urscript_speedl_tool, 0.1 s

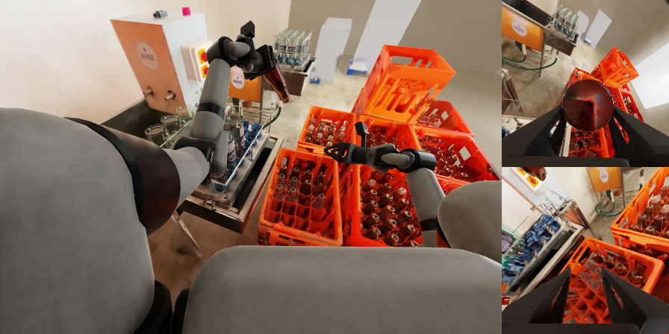R 306 454 498, -59 45 67, 79 49 37, 49. L 64 220 682, 54 34 77, 79 -51 -34, 58. Base. Camera 871, 1 74 67, 100 -1 0

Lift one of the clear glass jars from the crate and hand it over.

speedl(in_tool([-0.261, -0.065, 0.231, -0.63, -0.58, -0.40]), a=5) # right
rq_move(116) # right
speedl(in_tool([-0.011, -0.294, -0.073, 0.79, -0.28, 0.52]), a=5) # left
rq_move(209) # left
set_base([0.000, 0.000, 0.00])
